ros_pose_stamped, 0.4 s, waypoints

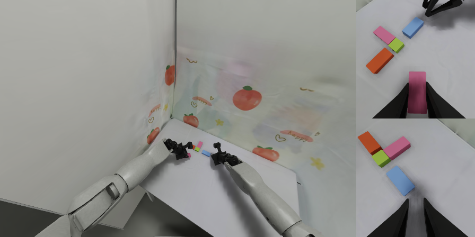R 609 -216 33, 60 22 -77, 35 -94 0, 26. L 601 -14 53, 12 -62 -77, -98 -18 -1, 28. Base. Camera 156 61 874, 70 -1 -71, 1 -100 3
right_pose: {position: {x: 0.6089, y: -0.2161, z: 0.0334}, orientation: {x: -0.926, y: -0.167, z: -0.335, w: 0.059}}
right_gripper: {position: 0.0261}
left_pose: {position: {x: 0.6006, y: -0.0143, z: 0.0534}, orientation: {x: 0.721, y: -0.605, z: 0.263, w: 0.213}}
left_gripper: {position: 0.0277}
base: {forward: 0.0000, left: 0.0000, turn_left: 0.000}

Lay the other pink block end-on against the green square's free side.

right_pose: {position: {x: 0.6085, y: -0.2160, z: 0.0326}, orientation: {x: -0.924, y: -0.174, z: -0.335, w: 0.061}}
right_gripper: {position: 0.0274}
left_pose: {position: {x: 0.6042, y: -0.0262, z: 0.0528}, orientation: {x: 0.803, y: -0.491, z: 0.292, w: 0.170}}
left_gripper: {position: 0.0174}
